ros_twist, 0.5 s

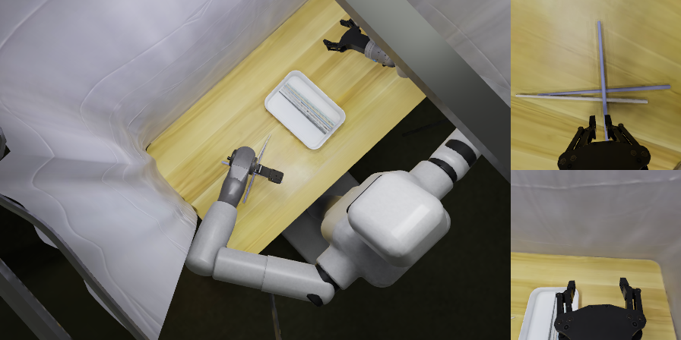R 471 -325 332, 81 8 -58, 12 -99 2, 72. L 360 144 56, -5 -3 -100, -46 89 0, 15. Camera 295 177 1457, 3 -3 -100, -68 -73 0

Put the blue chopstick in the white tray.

right_twist: {linear: {x: 0.000, y: 0.000, z: 0.000}, angular: {x: 0.00, y: 0.00, z: 0.00}}
right_gripper: {position: 0.072}
left_twist: {linear: {x: 0.002, y: 0.020, z: -0.017}, angular: {x: 0.00, y: -0.01, z: 0.04}}
left_gripper: {position: 0.016}
